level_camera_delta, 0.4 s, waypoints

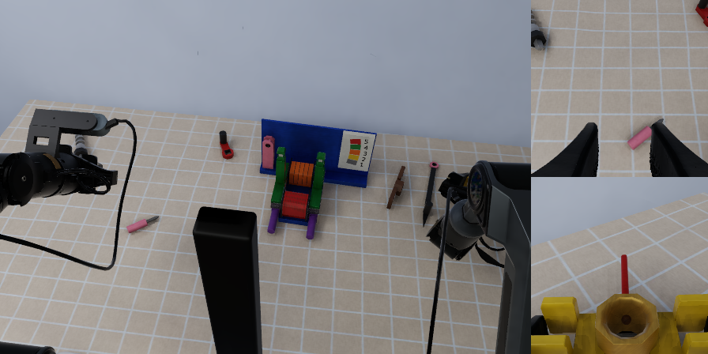R 430 728 627, 59 34 73, 77 0 -63, 90. L -273 559 524, 9 69 72, 99 0 -12, 27. Camera 766, 0 74 67, 100 0 0

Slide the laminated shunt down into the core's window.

R498475501501501500486 L500500500500500500501
